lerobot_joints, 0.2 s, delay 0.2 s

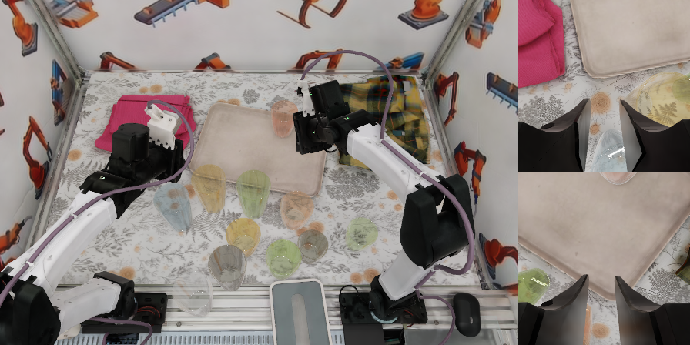R joints 23 95 75 -32 -3 6, 377 -129 146, 54 29 -79, 35 -93 -11, 27. L joints -19 64 45 -15 5 2, 314 183 170, 74 -36 -56, -40 -91 5, 30. Camera -166 -4 960, 49 -1 -87, 0 -100 1
{"right_j1.pos": 23.5, "right_j2.pos": 94.8, "right_j3.pos": 75.0, "right_j4.pos": -32.1, "right_j5.pos": -3.2, "right_j6.pos": 5.9, "right_grip.pos": 28, "left_j1.pos": -18.7, "left_j2.pos": 63.8, "left_j3.pos": 44.7, "left_j4.pos": -15.5, "left_j5.pos": 5.1, "left_j6.pos": 2.4, "left_grip.pos": 32}

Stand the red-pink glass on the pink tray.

{"right_j1.pos": 28.4, "right_j2.pos": 80.7, "right_j3.pos": 60.8, "right_j4.pos": -32.0, "right_j5.pos": 1.6, "right_j6.pos": 11.3, "right_grip.pos": 31, "left_j1.pos": -30.2, "left_j2.pos": 62.6, "left_j3.pos": 48.0, "left_j4.pos": -20.1, "left_j5.pos": -4.5, "left_j6.pos": -4.3, "left_grip.pos": 31}
